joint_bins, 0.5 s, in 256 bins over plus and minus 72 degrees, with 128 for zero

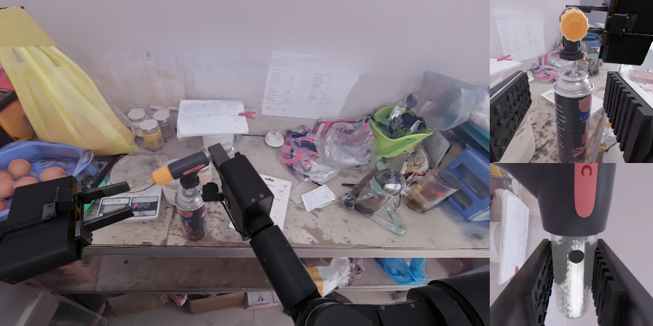R joints -48 103 -11 -71 -53 70 5, 503 123 257, 90 43 7, -12 11 99, 21. L joints -79 -75 91 -100 -106 64 92, 441 283 205, 37 -93 0, -93 -37 0, 47. Camera 237 117 530, 67 -11 -73, -6 -99 10

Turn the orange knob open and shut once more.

123 128 131 131 122 125 128 0 128 128 128 128 128 128 128 152
